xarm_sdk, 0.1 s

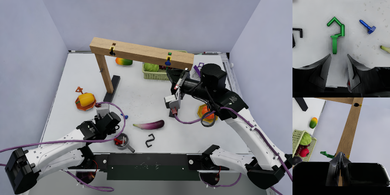R 263 -71 399, 49 83 -26, 7 26 96, 0. L 170 209 60, 66 4 -75, 12 -99 5, 38. Camera -172 21 944, 51 -1 -86, 0 -100 1
right.set_servo_cartesian([262.6, -71.2, 399.3, 105.0, 4.1, 150.6])
right.set_gripper_position(0)
left.set_servo_cartesian([169.7, 209.4, 60.0, 176.1, -41.5, 9.3])
left.set_gripper_position(355)

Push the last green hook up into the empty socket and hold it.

right.set_servo_cartesian([262.6, -71.2, 399.4, 105.0, 4.1, 150.6])
left.set_servo_cartesian([160.6, 218.2, 49.3, 180.7, -38.8, 6.3])
